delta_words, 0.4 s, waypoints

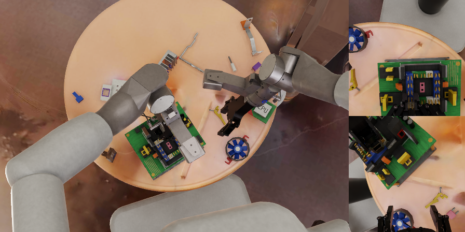R 134 1212 270, -43 86 -26, 16 36 92, 67. L 1 1194 227, 14 96 -22, -84 0 -53, 10. Camera 1304, 0 97 23, 100 0 0

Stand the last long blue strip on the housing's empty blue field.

R right 0 tipaway 0 open 1 L right 1 down 5 tipaway 0 close 10
